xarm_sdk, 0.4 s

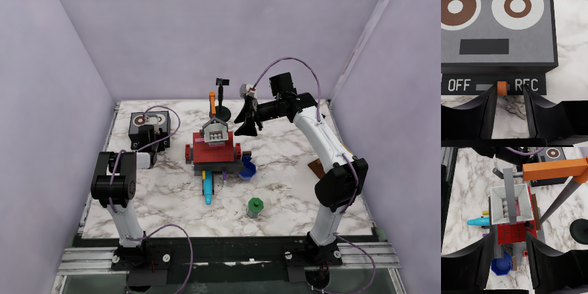R 375 -34 293, 4 92 -39, 100 -4 0, 46. L 486 312 43, 85 9 -51, 9 -100 -1, 37. Camera -158 45 954, 56 -2 -83, -2 -100 2
right.set_servo_cartesian([374.7, -34.2, 292.9, 179.3, -67.0, 88.5])
right.set_gripper_position(450)
left.set_servo_cartesian([485.6, 311.9, 42.8, -178.6, -59.2, 4.2])
left.set_gripper_position(365)

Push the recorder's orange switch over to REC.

right.set_servo_cartesian([372.7, -33.8, 292.3, 184.6, -67.1, 85.7])
right.set_gripper_position(457)
left.set_servo_cartesian([455.1, 313.5, 63.7, -178.1, -56.4, 1.1])
left.set_gripper_position(362)
